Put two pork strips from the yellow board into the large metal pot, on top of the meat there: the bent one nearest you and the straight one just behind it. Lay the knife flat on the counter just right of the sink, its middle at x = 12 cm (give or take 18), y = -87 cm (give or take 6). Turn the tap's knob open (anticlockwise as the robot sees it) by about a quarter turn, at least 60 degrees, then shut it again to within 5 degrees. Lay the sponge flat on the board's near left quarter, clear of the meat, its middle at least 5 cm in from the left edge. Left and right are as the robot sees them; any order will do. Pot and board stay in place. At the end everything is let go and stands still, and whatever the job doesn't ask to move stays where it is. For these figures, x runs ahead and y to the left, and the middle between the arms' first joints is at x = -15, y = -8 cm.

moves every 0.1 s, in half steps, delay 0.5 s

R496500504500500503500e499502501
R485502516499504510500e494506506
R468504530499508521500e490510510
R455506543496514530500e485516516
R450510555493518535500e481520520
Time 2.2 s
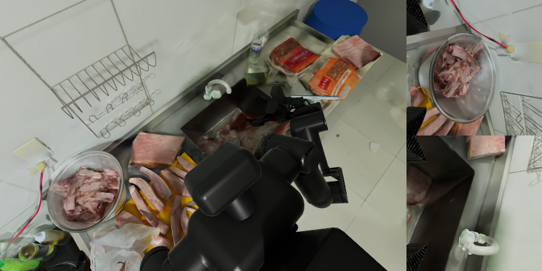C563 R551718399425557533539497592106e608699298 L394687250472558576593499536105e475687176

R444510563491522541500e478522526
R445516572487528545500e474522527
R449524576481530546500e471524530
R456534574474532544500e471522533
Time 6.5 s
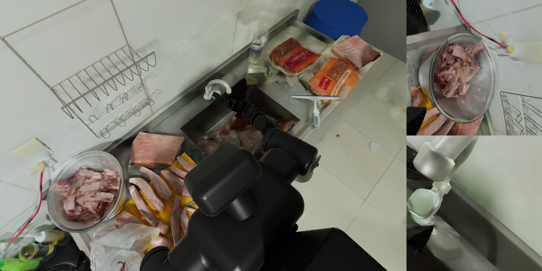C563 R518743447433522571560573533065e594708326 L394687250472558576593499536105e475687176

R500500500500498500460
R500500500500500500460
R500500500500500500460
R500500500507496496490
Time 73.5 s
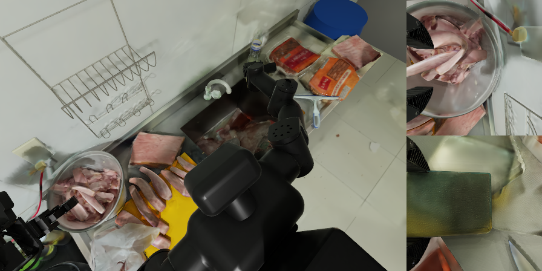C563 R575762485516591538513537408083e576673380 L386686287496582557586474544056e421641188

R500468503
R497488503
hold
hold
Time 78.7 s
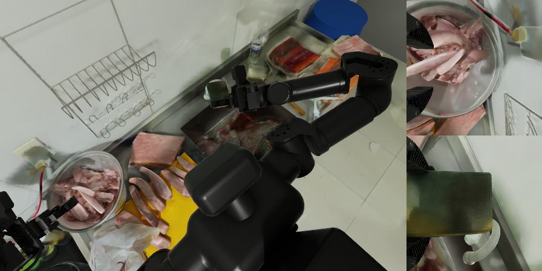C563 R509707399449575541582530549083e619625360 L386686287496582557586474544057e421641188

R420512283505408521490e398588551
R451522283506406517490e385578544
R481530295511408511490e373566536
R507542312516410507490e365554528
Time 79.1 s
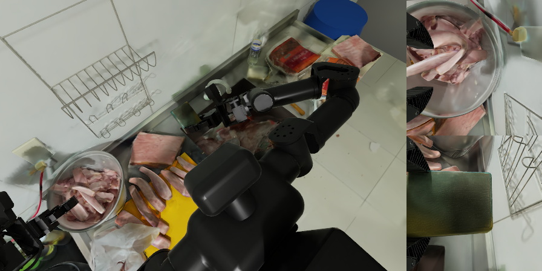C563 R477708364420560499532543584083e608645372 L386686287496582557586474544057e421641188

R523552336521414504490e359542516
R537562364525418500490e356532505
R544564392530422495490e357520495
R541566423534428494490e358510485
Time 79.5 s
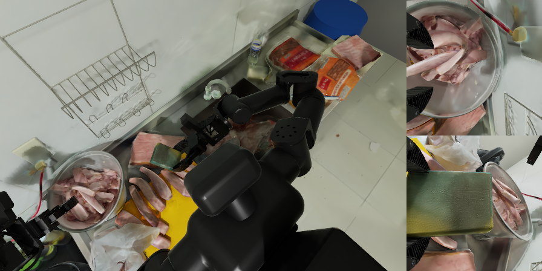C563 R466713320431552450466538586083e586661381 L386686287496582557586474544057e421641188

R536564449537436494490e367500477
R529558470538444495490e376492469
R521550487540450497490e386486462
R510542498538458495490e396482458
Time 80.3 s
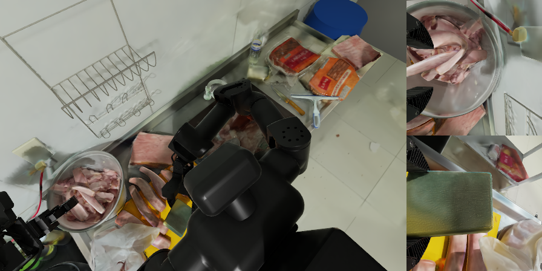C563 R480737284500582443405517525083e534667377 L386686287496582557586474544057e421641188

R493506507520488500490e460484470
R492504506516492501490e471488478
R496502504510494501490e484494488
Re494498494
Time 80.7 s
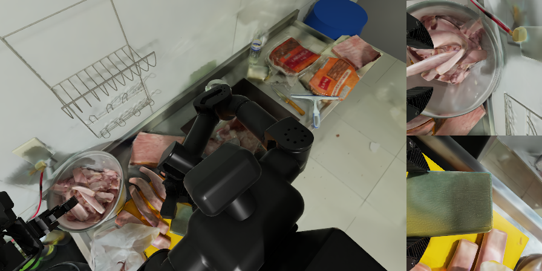C563 R480742286511593466401515508083e517664369 L386686287496582557586474544057e421641188

hold
hold
hold
hold
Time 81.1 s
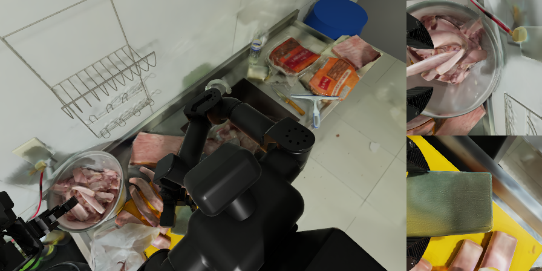C563 R479743287513597478401514503083e511662364 L386686287496582557586474544057e421641188

R499512501
R499524501
R500532500500502497490
R501522499
R500520497
R499526499
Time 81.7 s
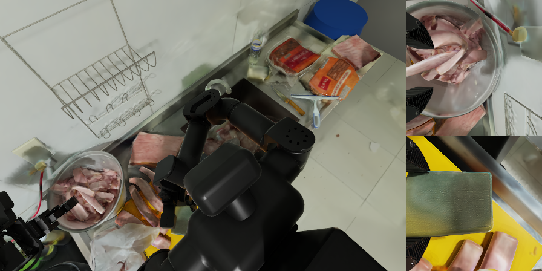C563 R478744288513597478401514502083e510662363 L386686287496582557586474544057e421641188

R500532500501500499490
R501532501
R501524499
R501522499500500497490
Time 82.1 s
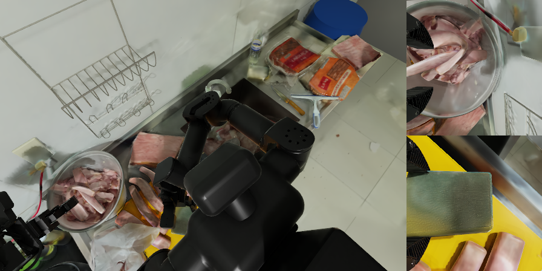C563 R478748288514597478401515503083e510664363 L386686287496582557586474544057e421641188

R500526497
R501518499501500499521e504522493
R501508499501500499521e506518497
R503500494499500499519
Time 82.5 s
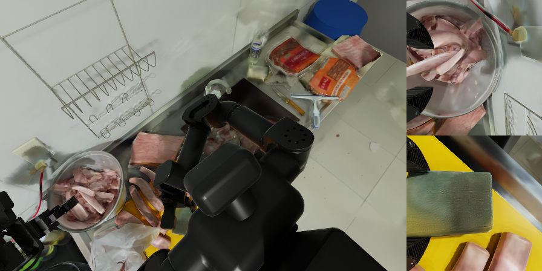C563 R478754288515597479401515503083e510666362 L386686287496582557586474544057e421641188

R500500497499500501510
hold
hold
hold
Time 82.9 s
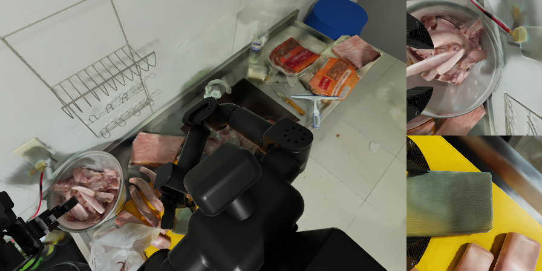C563 R478757288516597480401517503092e510668361 L386686287496582557586474544057e421641188

hold
R500478500
R500456500
R503428511500504500500
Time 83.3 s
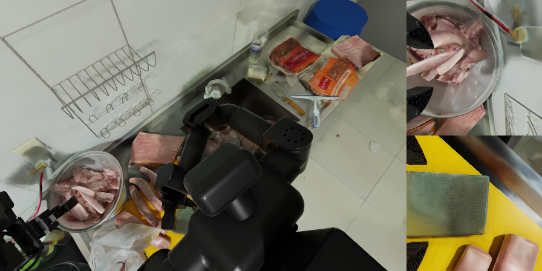C563 R478757288515597480401516503103e511668361 L386686287496582557586474544057e421641188

R509414525500510500500
R519418549500518500500
R528428566500524500500
R534434574500526500500
R535434573500526503500
R537434574500528503500
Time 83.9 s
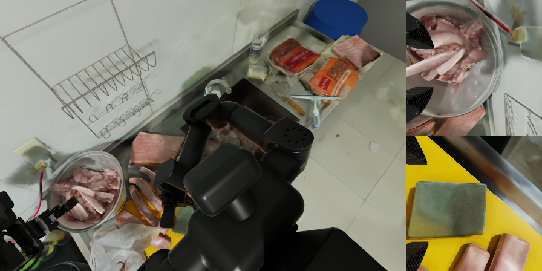C563 R480745290515597479402517506103e513665365 L386686287496582557586474544057e421641188

R537436574499528501500
R528434577500528503500
R525434580503528503500
R511458552503516503500
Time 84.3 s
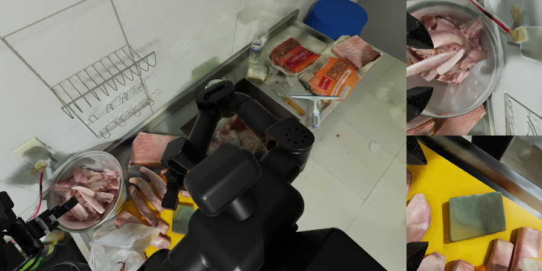C563 R486732305511597477404517524103e524660375 L386686287496582557586474544057e421641188

R499484521501506504500
hold
hold
hold
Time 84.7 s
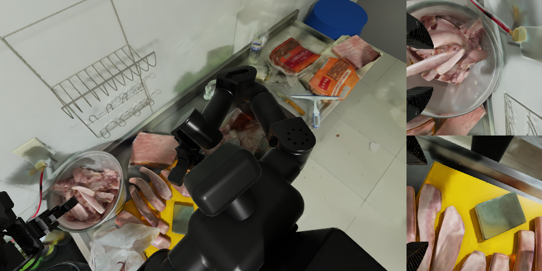C563 R495719319508596474411518542103e537653383 L386686287496582557586474544057e421641188

hold
hold
hold
hold
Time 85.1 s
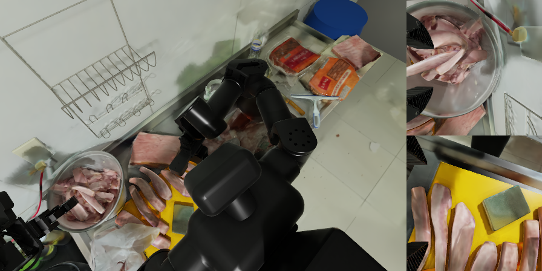C563 R495717321505597475412516545103e542649386 L386686287496582557586474544057e421641188

hold
hold
hold
hold
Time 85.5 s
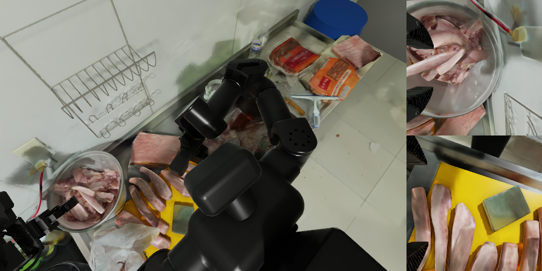C563 R495717321505597475412517544103e542649386 L386686287496582557586474544057e421641188

hold
hold
hold
hold
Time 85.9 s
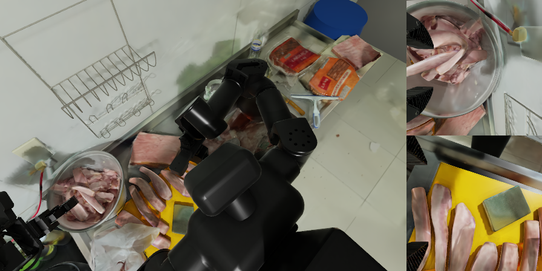C563 R495717321505597475412517545103e542649386 L386686287496582557586474544057e421641188

done
